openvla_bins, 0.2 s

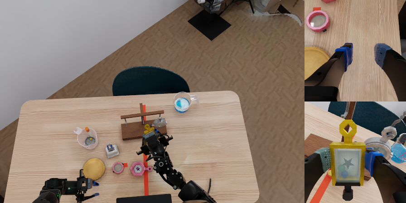R -7 143 1206, -25 -63 73, 90 -44 -7, 46. L -244 383 1180, 79 19 58, 10 90 -43, 33. Camera 1299, -1 -44 -90

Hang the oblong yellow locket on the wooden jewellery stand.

130 124 128 130 127 135 0 128 128 128 128 128 128 91
